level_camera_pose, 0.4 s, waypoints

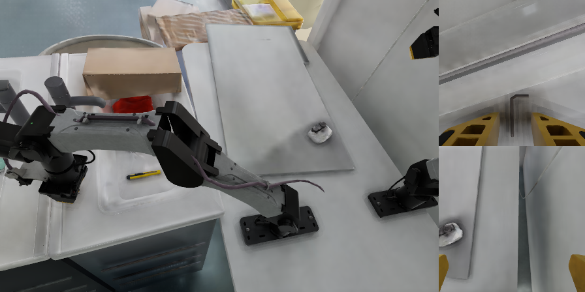R 589 353 592, -11 89 44, 97 1 23, 94. L -293 619 285, -14 99 0, 4 0 100, 24. Camera 663, 9 81 58, 99 -11 0
R647588398489589544597501523094 L427655321486599500504500600024

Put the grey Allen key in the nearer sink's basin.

L427656320487599500504500600000
